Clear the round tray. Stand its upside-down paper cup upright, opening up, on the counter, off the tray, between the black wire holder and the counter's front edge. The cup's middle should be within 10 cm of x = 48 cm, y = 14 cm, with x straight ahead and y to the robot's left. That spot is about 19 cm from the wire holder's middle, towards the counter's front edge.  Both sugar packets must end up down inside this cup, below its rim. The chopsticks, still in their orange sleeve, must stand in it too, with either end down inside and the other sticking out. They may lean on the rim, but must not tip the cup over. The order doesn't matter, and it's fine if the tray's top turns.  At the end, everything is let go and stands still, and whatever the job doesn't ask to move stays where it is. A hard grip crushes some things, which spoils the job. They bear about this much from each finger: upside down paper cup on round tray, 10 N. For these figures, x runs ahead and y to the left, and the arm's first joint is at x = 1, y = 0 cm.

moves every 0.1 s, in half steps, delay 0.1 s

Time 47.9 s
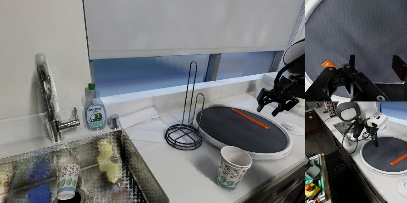C526 R630585411485596524402482511060e643465294

R561526608522450489487
R547524589518460491487
R563534612524448487489
R563548620524444485500
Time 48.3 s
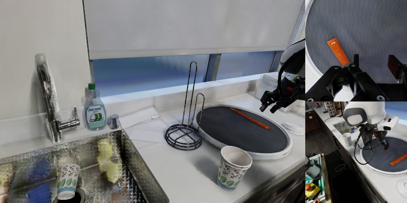C526 R640588423484594530402487486046e642470305

R570558632526440483500
R555558616520452485500
R537552597516464490500
R512534570510478496500
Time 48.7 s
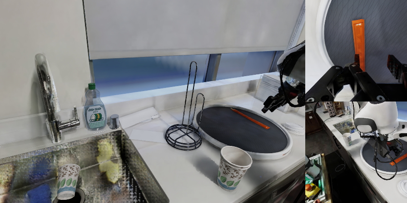C526 R651596436483592535407498462046e643475315

R495514548508486500500
R489500534506492502500
R491494528506494502500
R493492524504494502500
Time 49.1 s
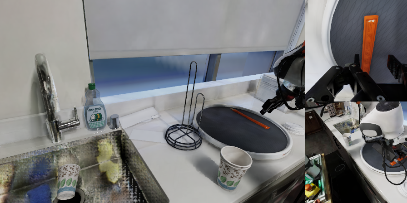C526 R651599440483592536409499459046e643479320

R495496520504496502500
R494498516
R496502510
R496504506
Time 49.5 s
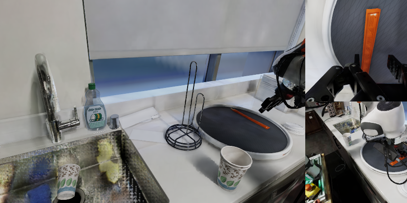C526 R651597442482591537410500457046e643479321

hold
hold
hold
R498498496
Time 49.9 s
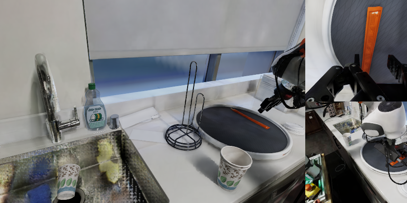C526 R650598443482591537410499457046e643480322

R498498496
R498498496
R498498496
R498498496
R500496496
R500496496
R500496498
R496502504
R494508510
R487528526
R479546545
R476568555
R476582559
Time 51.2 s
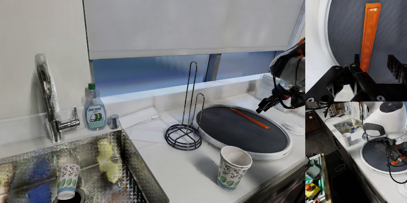C526 R648600445481591537410499456046e643482324

R485582550
R493574540
R503558532504506498500
R507544526506504498500
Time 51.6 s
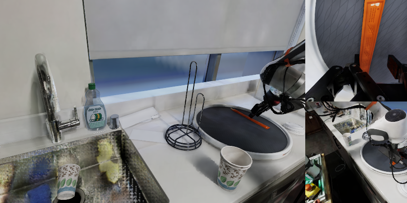C526 R644611449480592535410497456046e642489331

R509530522506504498500
R511520518506502496500
R510514516506502496500
R508510516506502496500
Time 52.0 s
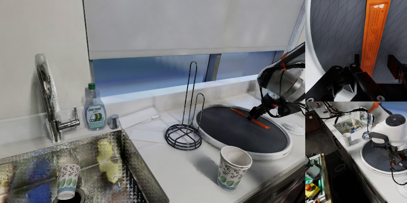C526 R644614450480592535410497457046e642491333

R508510514506502496500
R508510514504502496500
R508510512504502496460
R506510510504502498460
R504508508502500498460
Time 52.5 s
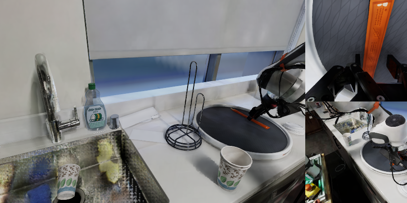C526 R645615451481591536410498457039e642492333

R504504504502500500466
R498488496500500500475
R494474488500500500476
R479436471498506504476
